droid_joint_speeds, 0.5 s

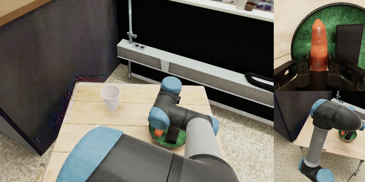R joints -205 -64 103 -128 -90 1, 591 -128 57, 0 1 -100, -44 -90 0, 32. Camera 145 27 822, 66 -4 -75, -4 -100 2

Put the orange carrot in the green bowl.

[0.00, 0.02, 0.01, -0.03, 0.00, 0.00, 0.49]
